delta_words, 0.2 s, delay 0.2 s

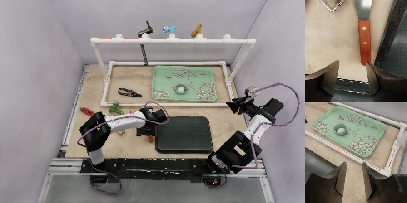R 411 784 463, -48 25 84, 87 0 49, 34. L -59 946 341, -13 96 26, 99 12 7, 57. Camera 998, -2 86 51, 100 2 0

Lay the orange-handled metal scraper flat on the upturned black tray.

R right 0 tipaway 0 close 1 L right 14 up 11 away 31 tipaway 4 ccw 7 tipright 5 open 1
